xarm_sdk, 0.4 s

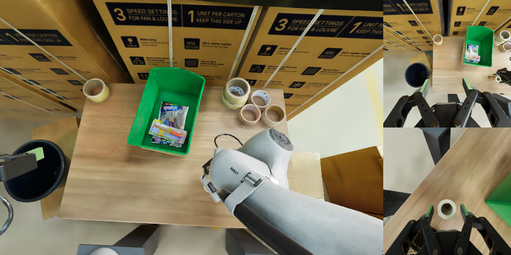R 306 -70 73, -31 39 -86, 78 63 0, 72. L 350 366 400, 49 1 -87, 3 -100 0, 86. Camera 293 -1 796, 31 1 -95, 5 -100 0
right.set_servo_cartesian([306.1, -70.1, 73.4, 179.9, -30.2, 128.9])
right.set_gripper_position(712)
left.set_servo_cartesian([349.7, 365.6, 400.5, 179.9, -29.6, 1.9])
left.set_gripper_position(850)

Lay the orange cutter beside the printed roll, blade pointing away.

right.set_servo_cartesian([319.3, -80.9, 136.6, 180.6, -29.8, 128.1])
right.set_gripper_position(711)
